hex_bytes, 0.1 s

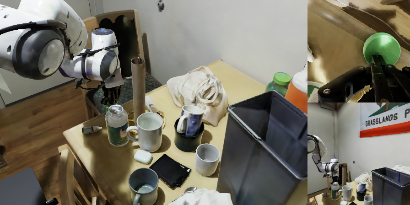R -163 752 845, 1 100 2, 41 -2 91, 0. Camera 782, 0 65 76, 100 0 0

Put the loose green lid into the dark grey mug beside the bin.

7EE7F67EB800800800FE9
